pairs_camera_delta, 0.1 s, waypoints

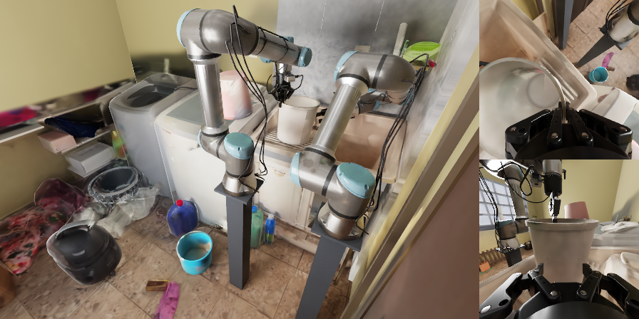R 434 -232 1278, -96 23 18, 3 -53 85, 88. L 223 -293 1210, 3 84 55, -97 16 -20, 9. Camera 1442, 0 -83 -56

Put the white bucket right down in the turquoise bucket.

R: position x=+0 y=+0 z=+0 rotation rx=+0.1 ry=-0.3 rz=+0.0 | L: position x=+0 y=-6 z=-4 rotation rx=-0.1 ry=-0.1 rz=+0.1 grip=-9
